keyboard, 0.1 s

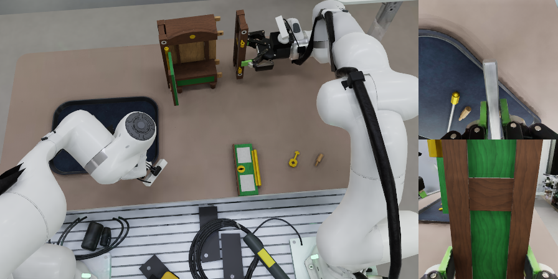R 82 1035 800, -99 0 -16, -16 -1 99, 73. L -285 1079 444, -36 92 14, -48 -6 -87, 12. Camera 1156, -1 90 43, 100 1 0

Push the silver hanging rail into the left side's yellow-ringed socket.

R> x40 L> d8 r4 w8 i3 j3 x12
